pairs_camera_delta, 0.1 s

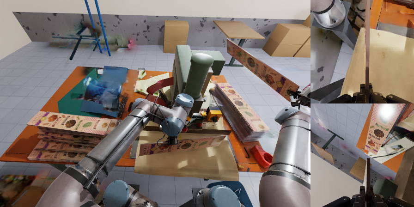R 658 -56 621, 1 -40 92, -86 46 21, 8. L 82 223 741, -14 78 62, -21 -63 75, 7. Camera 920, 2 -68 -73

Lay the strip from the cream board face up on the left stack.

R: position x=-8 y=-18 z=-10 rotation rx=-0.7 ry=-1.9 rz=-0.3 grip=-8 | L: position x=-15 y=-5 z=-4 rotation rx=-3.9 ry=+2.0 rz=-0.6 grip=-7
